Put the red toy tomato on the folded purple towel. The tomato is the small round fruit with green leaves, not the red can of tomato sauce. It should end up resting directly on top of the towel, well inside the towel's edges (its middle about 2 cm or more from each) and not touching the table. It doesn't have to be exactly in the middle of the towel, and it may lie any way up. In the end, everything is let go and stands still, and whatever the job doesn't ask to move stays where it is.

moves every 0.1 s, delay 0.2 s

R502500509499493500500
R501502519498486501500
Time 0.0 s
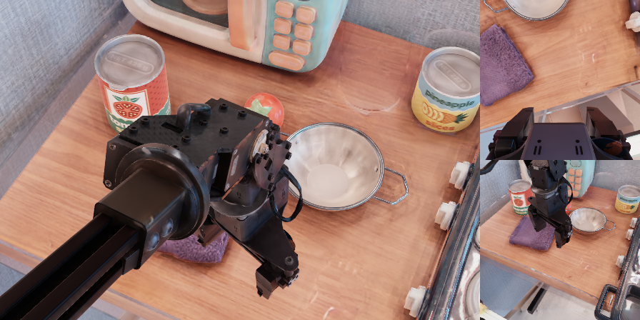C556 R500625312505600506428499570052

R503503529498483501500
R503505535497483502500
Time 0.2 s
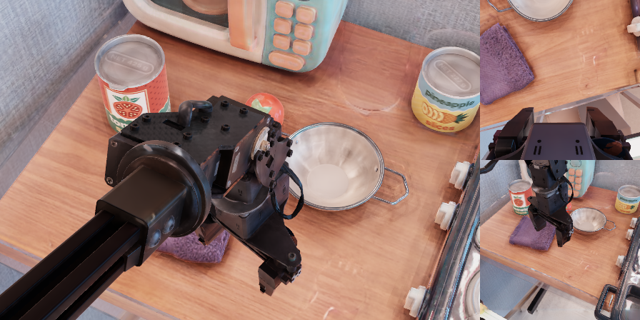C556 R502625314505600506423500564052

R499506525498489502500
R498507525498489502500
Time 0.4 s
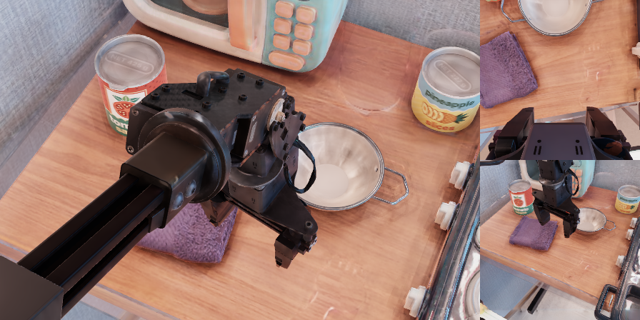C556 R504625321504600506416501554052

R501506533498485501500
R498506526498489502500
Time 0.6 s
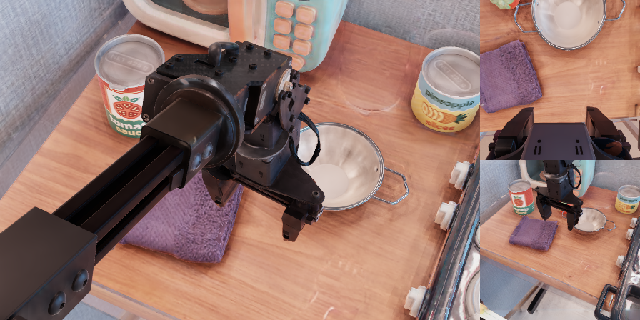C556 R504625325504600505412501548052

R498509525497489502500
R499508532497485502500
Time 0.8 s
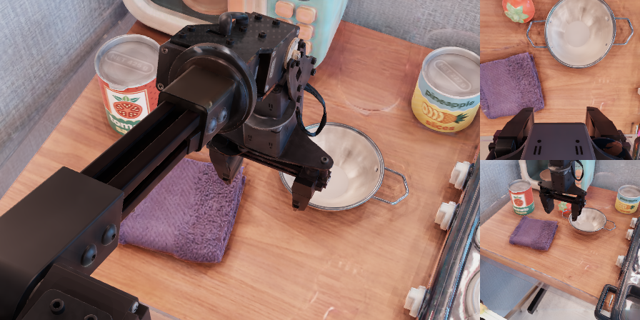C556 R505626330504600504409502540052

R497508525498489502500
R497511525498489502500
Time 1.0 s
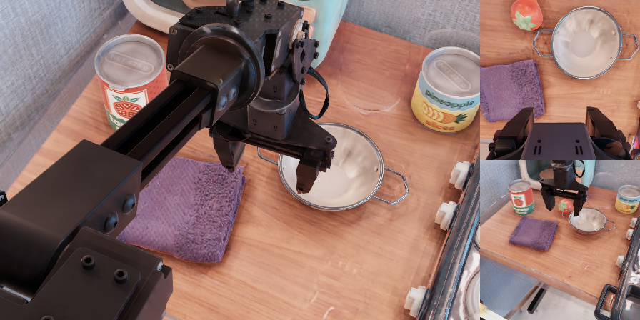C556 R507626336503600504405502531052

R498511532497485502500
R497510525498490502500
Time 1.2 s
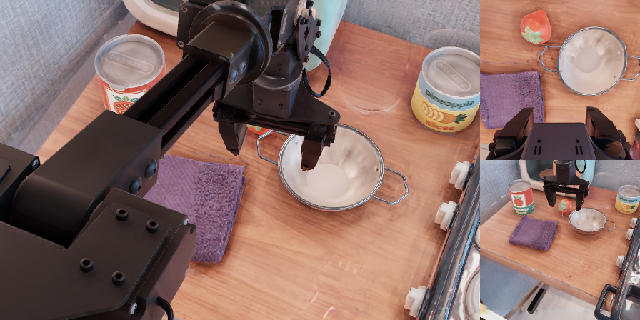C556 R507627340503600503403502524052

R495513522498490502500
R496512524498488502500
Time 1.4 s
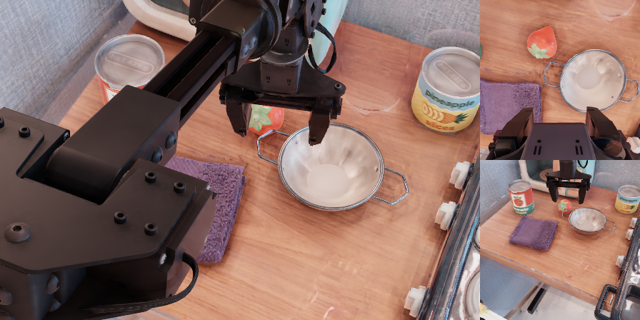C556 R508628345503600502401502516052

R496512525498489502500
R494510516498493502500
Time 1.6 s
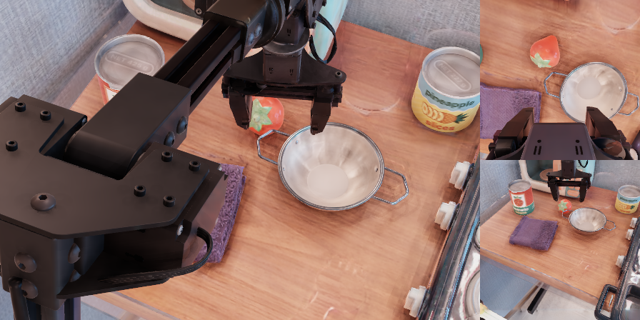C556 R509629350503600502400503508052

R493512512498496502500
R494512512498496502500
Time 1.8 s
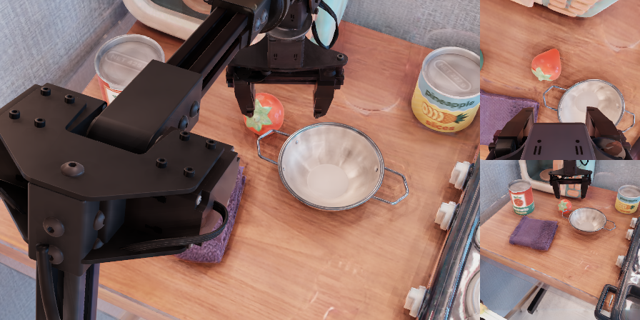C556 R510630353503600502400502503052

R494512512499496501500
R494512510499496501500
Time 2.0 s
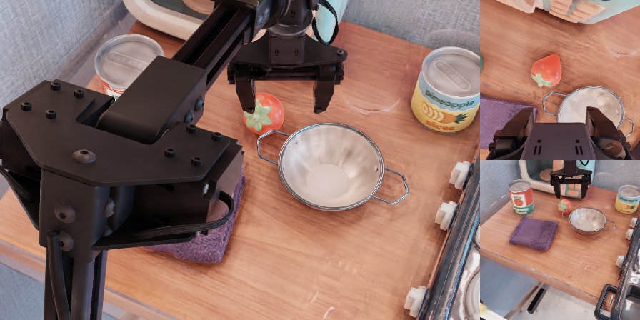C556 R510632355502600501400502501052

R493509509499496502500
R494509509499497501500
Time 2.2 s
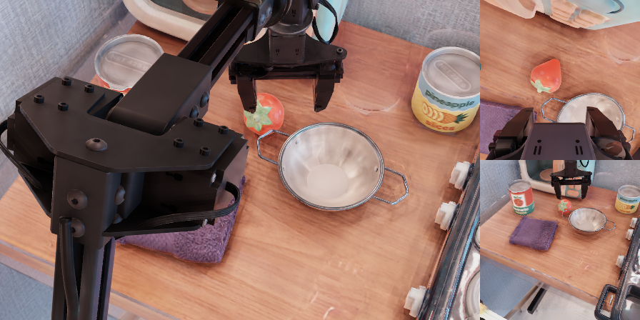C556 R510633356502600501400502499052

R493510509499497501500
R493510508499496502500
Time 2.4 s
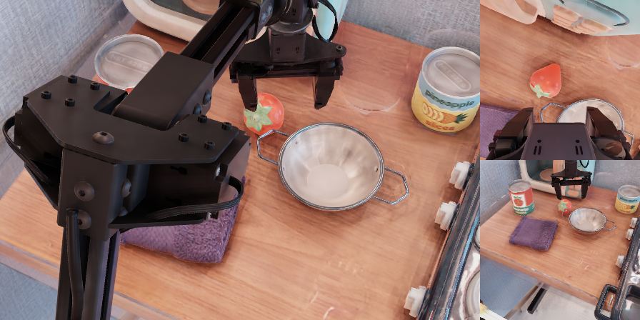C556 R510634357502600501400502498052

R493508506499497502500
R493506504
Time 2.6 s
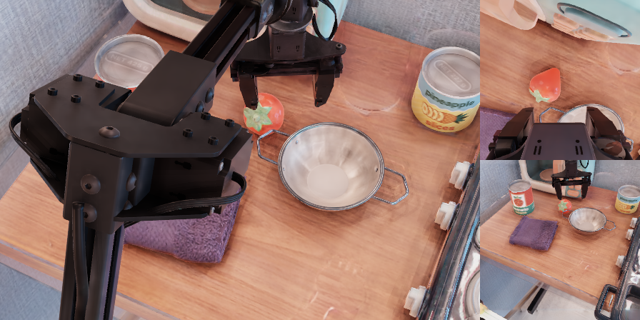C556 R510635359502600501400502495052

R493505503
R493505503
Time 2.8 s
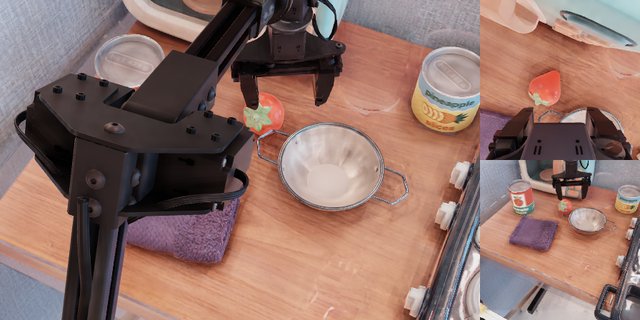C556 R510635359502600501400502495052

R493504503
R493504502
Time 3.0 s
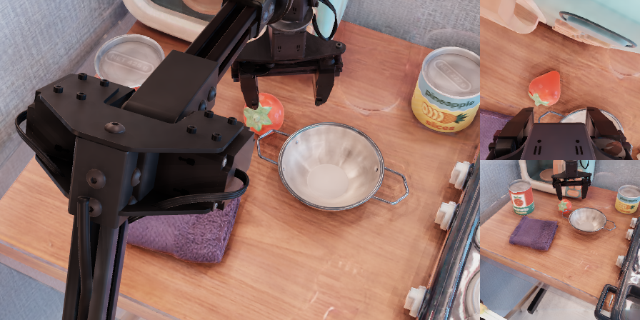C556 R510635359502600501400502495052

R494503502
R496502502
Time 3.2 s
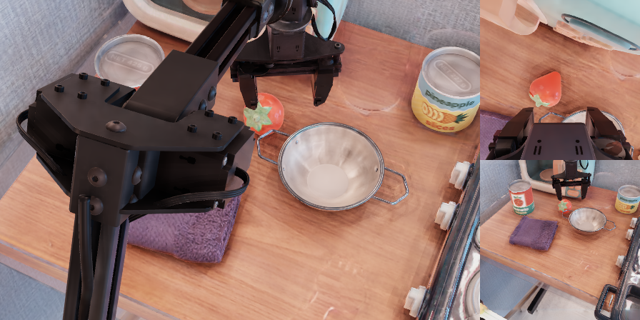C556 R510636359501600500400501494052

R498501501
hold
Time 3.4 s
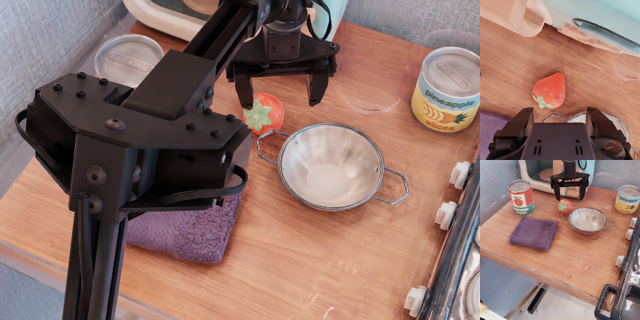C556 R509636360501600500400501494052

hold
hold
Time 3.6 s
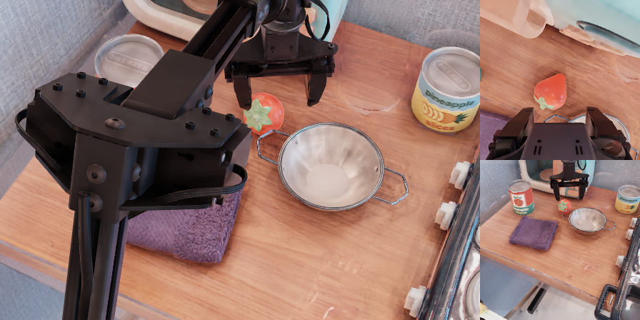C556 R509636360501600500400501494052

R495502502
R490504504
R490510504
R493515502
